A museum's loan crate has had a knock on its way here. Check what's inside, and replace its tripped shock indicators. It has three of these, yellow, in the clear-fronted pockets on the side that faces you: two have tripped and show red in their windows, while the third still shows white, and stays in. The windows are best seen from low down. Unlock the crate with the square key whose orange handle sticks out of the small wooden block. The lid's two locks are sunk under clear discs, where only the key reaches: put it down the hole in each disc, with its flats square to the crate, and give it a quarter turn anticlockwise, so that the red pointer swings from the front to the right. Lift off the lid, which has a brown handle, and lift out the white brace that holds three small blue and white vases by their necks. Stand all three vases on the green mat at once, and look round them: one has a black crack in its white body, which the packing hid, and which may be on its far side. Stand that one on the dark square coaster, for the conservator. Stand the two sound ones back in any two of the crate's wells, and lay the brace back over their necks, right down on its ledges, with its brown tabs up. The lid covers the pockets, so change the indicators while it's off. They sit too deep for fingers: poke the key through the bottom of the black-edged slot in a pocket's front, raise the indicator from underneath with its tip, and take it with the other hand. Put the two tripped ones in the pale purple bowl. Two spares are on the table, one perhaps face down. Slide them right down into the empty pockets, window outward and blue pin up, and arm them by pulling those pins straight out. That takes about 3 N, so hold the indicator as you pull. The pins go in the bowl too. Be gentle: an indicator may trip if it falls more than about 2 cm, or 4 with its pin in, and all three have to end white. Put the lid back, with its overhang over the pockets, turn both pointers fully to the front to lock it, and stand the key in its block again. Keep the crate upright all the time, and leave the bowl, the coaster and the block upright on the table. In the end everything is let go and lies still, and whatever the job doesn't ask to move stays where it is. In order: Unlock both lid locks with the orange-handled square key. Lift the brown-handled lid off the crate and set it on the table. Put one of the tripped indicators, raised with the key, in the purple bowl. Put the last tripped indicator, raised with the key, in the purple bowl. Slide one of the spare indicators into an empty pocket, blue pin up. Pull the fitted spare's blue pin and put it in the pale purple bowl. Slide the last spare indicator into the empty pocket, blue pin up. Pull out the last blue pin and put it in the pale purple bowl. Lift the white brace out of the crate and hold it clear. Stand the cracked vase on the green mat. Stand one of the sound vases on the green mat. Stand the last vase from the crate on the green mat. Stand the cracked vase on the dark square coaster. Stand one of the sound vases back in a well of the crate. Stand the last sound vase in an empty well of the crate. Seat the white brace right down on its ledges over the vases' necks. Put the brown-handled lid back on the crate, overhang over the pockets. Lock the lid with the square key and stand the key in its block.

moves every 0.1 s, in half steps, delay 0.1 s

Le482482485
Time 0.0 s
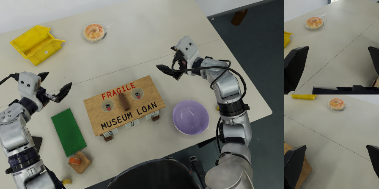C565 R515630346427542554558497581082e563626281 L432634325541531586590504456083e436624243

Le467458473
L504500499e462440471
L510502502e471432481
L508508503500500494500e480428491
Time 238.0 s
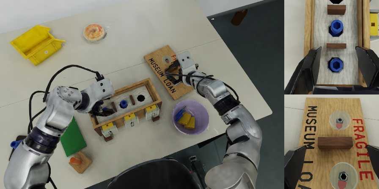C565 R531662356461561569586498551081e567623280 L472645305553582520539498408047e437608252

L504494506
L504494506
L502496505
hold
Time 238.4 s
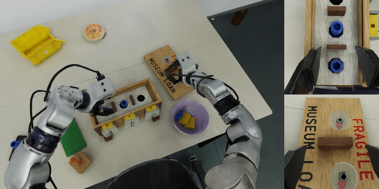C565 R531662356461561569586498551081e567623280 L472645306553582521538499408047e437608253

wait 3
L502506501
L502512501
L504526501
L506538502
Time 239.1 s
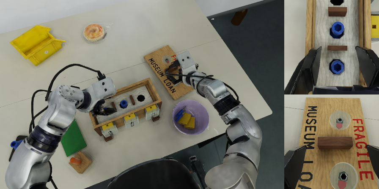C565 R531662356461561569586498551081e567623280 L473646306552583521538499408047e438609253

L506540502502500501500
L506536502
L504526501
L504516499
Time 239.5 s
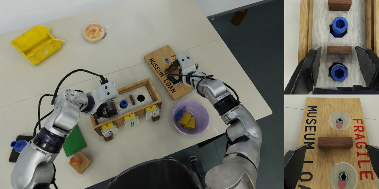C565 R531662355461561569586498551081e567623280 L473652307552583522539500408047e438612253

L502508501
L501506498
L501506498500500500460
L501504498500500500460
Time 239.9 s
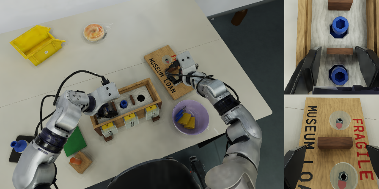C565 R531662355461561569586498551081e567623280 L474653307552583522539500408039e438613253

L501504498500500500469
L501504498500500500469
L501502498500500500469
hold
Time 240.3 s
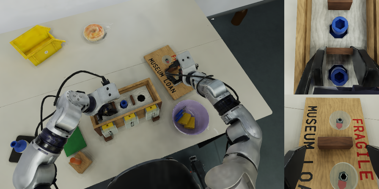C565 R531662355461561569586498551081e567623280 L474653307552583522539501408032e438613253

L500502500
L502502501
L504502501
L504504501
L504506501501500498490
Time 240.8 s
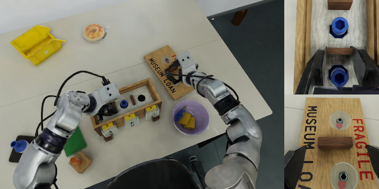C565 R531662355461561569586498551081e567623280 L474653307552583522539500408032e438613253

L502506501501500496490
L503506499504500495490
L503504499
L503504499
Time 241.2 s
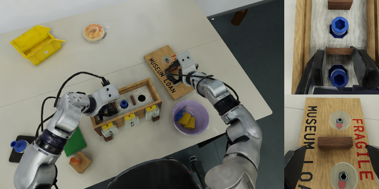C565 R531662355461561569586498551081e567623280 L474654307553581523539501408032e438614252

L502506501
L502506501
L502506501
L503506499
L503506499
L503506499
L503506499
L503506499
L503506499
L502506501
L502506501
L503506499
L503506499
L503506499501500498515
L503506499501500498515
L503504499498500499512
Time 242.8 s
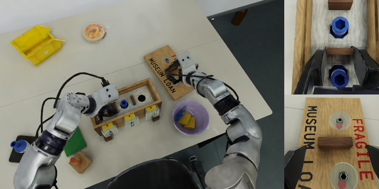C565 R531662355461561569586498551081e567623280 L474654308553581525539503408038e438615252

L505506493
L503506492
L502506494
L502504494
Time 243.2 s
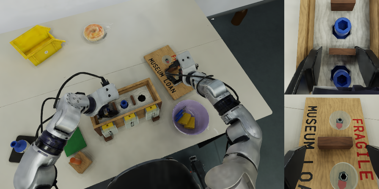C565 R531662355461561569586498551081e567623280 L474654308553581526539503408045e438615252

L499496496
L497488497
L494472498
L491456501
L485438501507498498500
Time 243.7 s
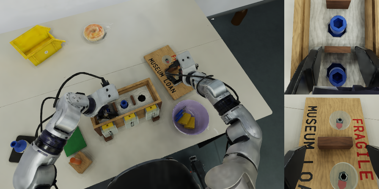C565 R531662355461561569586498551081e567623280 L474653306553582522539499408045e438614252

L481428499510496495500
L467430490518488485537
L458436482524482475537
L443444470532474465522
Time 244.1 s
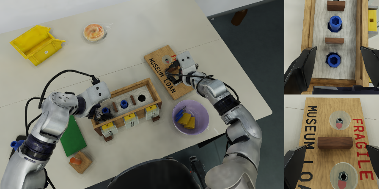C565 R531662355461561569586498551081e567623280 L468645302557577528545499411078e433612243

L438444467541470458505
L434440465546468455500
L434430471550468457500
L437426479548470462500
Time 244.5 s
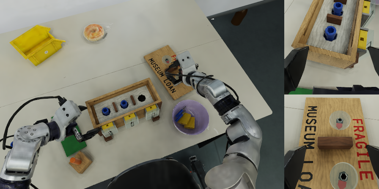C565 R531662355461561569586498551081e567623280 L458644293566558548561496421082e428617225

L438430484546472468500
L451440493537480480500
L460452498528484487500
L478464503518492496500
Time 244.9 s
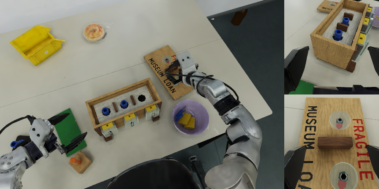C565 R531662355461561569586498551081e567623280 L450638289566534567572497430082e430621211

L486476503511496500500
L492482504508498503500
L492486504506498502500
L494484504506498502500
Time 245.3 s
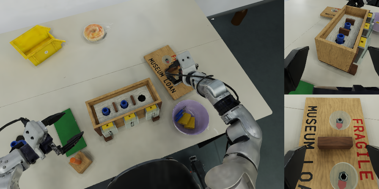C565 R531662355461561569586498551081e567623280 L448636289566530569573498431082e430621210

L494486504
L494490504
L497492503
L497496501
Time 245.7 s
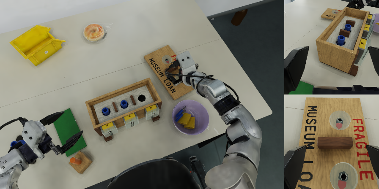C565 R531662355461561569586498551081e567623280 L448635289566529570573499432082e430621210

hold
hold
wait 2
R499504504
R497508508501500503500
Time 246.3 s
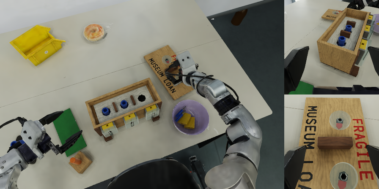C565 R531663356461561569586498551081e566623281 L448634289565529570573500432082e430621210

R493518512
R487520519502498505500
R488522521
R492522521
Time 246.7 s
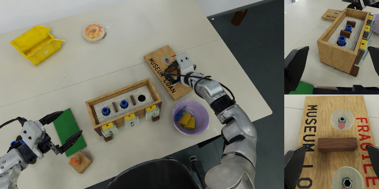C565 R529667358458560568586502551081e563624282 L448634289565529570573500432082e430621210

R495516513
R497510509
R496504505
R494500504
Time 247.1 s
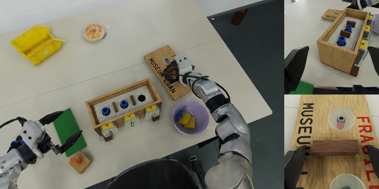C565 R529669359459560569586501551081e561625283 L448634289565529570573500432082e430621210

R493498502502498501460
R493496502502498501460
R493496502502498501460
R496496501503498499460
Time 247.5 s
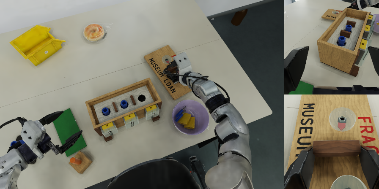C565 R528669359458560568586502551056e560625283 L448635289565529570573500432082e430621210

R496496501503498499460
R496498501503498499460
R496496501
R497492501
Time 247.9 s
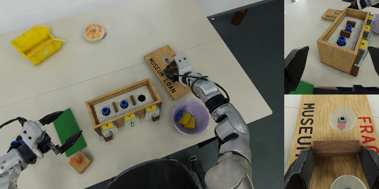C565 R528669360458560569586501551056e560625283 L448635289565529570573500432082e430621210

R497478501
R497462501
R499434502
R500408506502502505490
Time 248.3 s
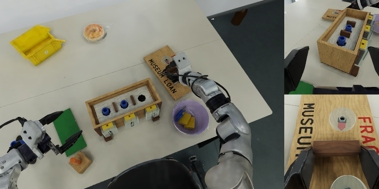C565 R529668358459562567585499553056e561624283 L448635289565529570573500432082e430621210

R497396509504502506490
R493400508504502508490
R494426504502502507490
R496444505504502506490
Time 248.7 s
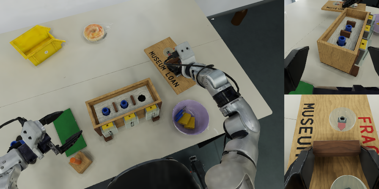C565 R528653359460562567585499552056e564618284 L448635289565529570573500432082e430621210

R498462506504500506490
R499468508504500506490
R501470509504502506490
R501474509504502506490
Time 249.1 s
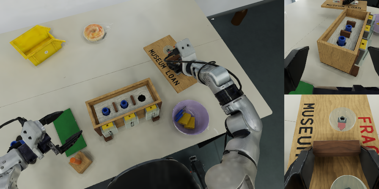C565 R528651358459562567585499553056e565617285 L448635289565529570573500432082e430621210

R503476510505502504490
R502474511507502505490
R501480509505502504490
R501488504
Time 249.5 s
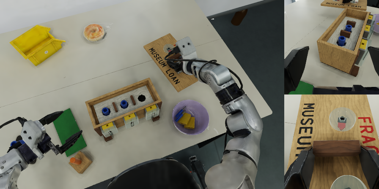C565 R528650359459562567585500552056e565616285 L448635289565529570573500432082e430621210

R501492503
R499496502
hold
hold
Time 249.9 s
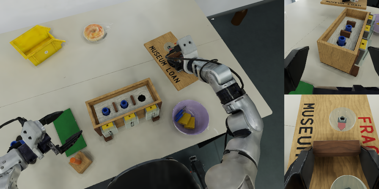C565 R528648360459560568586500552056e565616285 L448635289565529570573500432082e430621210

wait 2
R492494493500494500490
R488490485498488499490
R470474466497472497490
R459466449495462496490
R443456430493448495490
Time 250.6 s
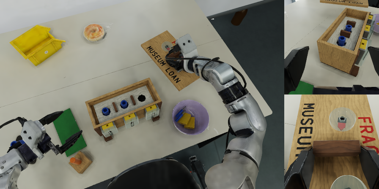C565 R525644357452560564580499560056e566613285 L448635289565529570573500432082e430621210

R432452418491440495490
R430450412492436493490
R434454412492436493490
R439468416491436490490
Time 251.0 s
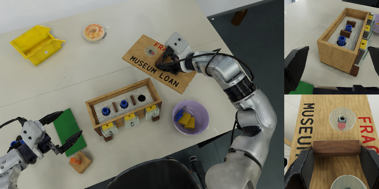C565 R509631341430561537547501588056e566606286 L448635289565529570573500432082e430621210

R442480419491438490490
R444502420491440488490
R440514418491438490490
R439522418493438491490
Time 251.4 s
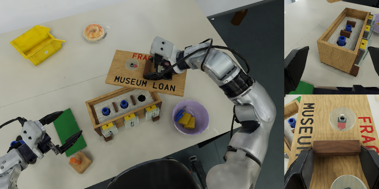C565 R498626328424564510515503599056e563602288 L448635289565529570573500432082e430621210

R440522420493438491490
R445526429495442492490
R449528435494446493490
R464530453494462493490
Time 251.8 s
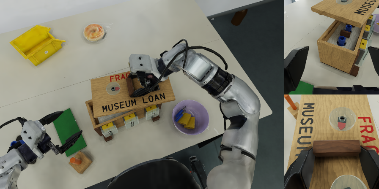C565 R484629311429566475471505596056e555602292 L448635289565529570573500432082e430621210

R476530468496472494490
R490524486498488495490
R496520494497496497490
R500514500
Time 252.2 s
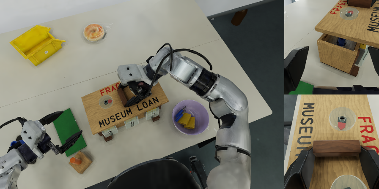C565 R481632307434567466460506591056e550603293 L448635289565529570573500432082e430621210

R500512500
R502512501
R502512501
R501512498
R503512499
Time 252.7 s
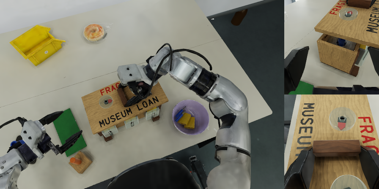C565 R481632307434567466459506591056e550604293 L448635289565529570573500432082e430621210

R502508501
R500504500
hold
hold
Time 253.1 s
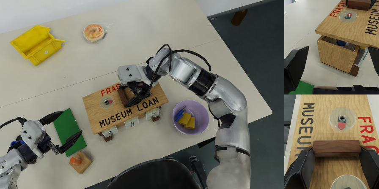C565 R481633307434568466461507592056e550604293 L448635289565529570573500432082e430621210

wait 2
R500502500
R500504500
R500510500503498499490
R500514500
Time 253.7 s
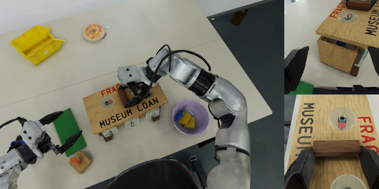C565 R481634307435568466460508591056e550604293 L448635289565529570573500432082e430621210

R500512500
R500508500504498499490
R498508499
R498512499
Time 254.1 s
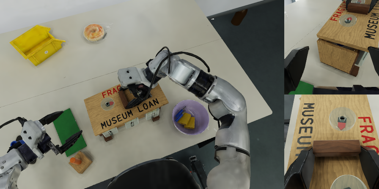C565 R482636307436569466460507591056e550605293 L448635289565529570573500432082e430621210

R496512501
R493510502
R488508504
R484508509
